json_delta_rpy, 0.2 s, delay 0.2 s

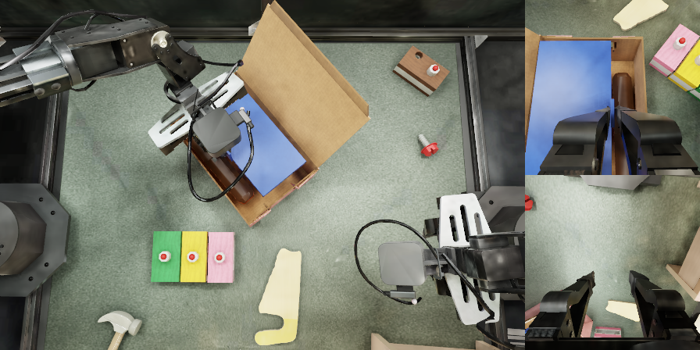R -18 -247 166, 1 1 -100, -99 -10 -1, 43. L 147 68 130, -41 -33 -85, -63 77 0, 3. Camera -1 2 712, 18 1 -98, 1 -100 0

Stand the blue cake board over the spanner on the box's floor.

{"right": {"grip": 0.72}, "left": {"position": {"x": 0.2, "y": -0.1, "z": -9.7}, "rotation": {"roll": -0.2, "pitch": -0.7, "yaw": -0.1}, "grip": 0.00}}
